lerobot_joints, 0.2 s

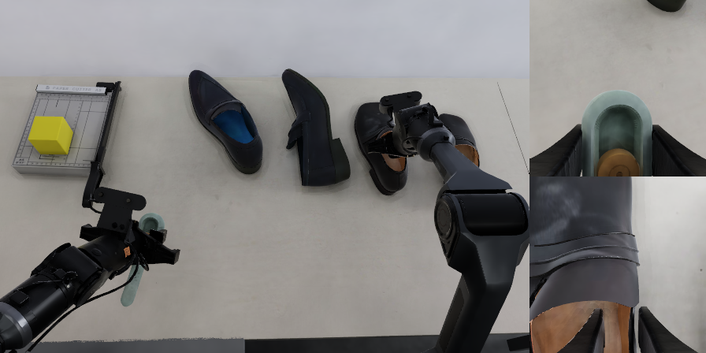R joints 2 122 -85 -16 38 5, 477 -350 62, 34 -18 -92, 4 -98 20, 23. L joints -28 67 -31 14 22 -23, 257 173 145, 55 -22 -81, -31 -95 4, 42. Camera -11 3 859, 47 -5 -88, -4 -100 4
{"right_j1.pos": 1.5, "right_j2.pos": 121.9, "right_j3.pos": -84.7, "right_j4.pos": -15.7, "right_j5.pos": 38.2, "right_j6.pos": 5.2, "right_grip.pos": 24, "left_j1.pos": -28.3, "left_j2.pos": 67.2, "left_j3.pos": -30.9, "left_j4.pos": 13.7, "left_j5.pos": 22.0, "left_j6.pos": -22.9, "left_grip.pos": 42}

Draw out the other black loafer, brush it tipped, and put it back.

{"right_j1.pos": 1.7, "right_j2.pos": 120.3, "right_j3.pos": -84.8, "right_j4.pos": -15.3, "right_j5.pos": 39.9, "right_j6.pos": 4.5, "right_grip.pos": 24, "left_j1.pos": -28.3, "left_j2.pos": 67.2, "left_j3.pos": -30.9, "left_j4.pos": 13.7, "left_j5.pos": 22.0, "left_j6.pos": -22.9, "left_grip.pos": 0}
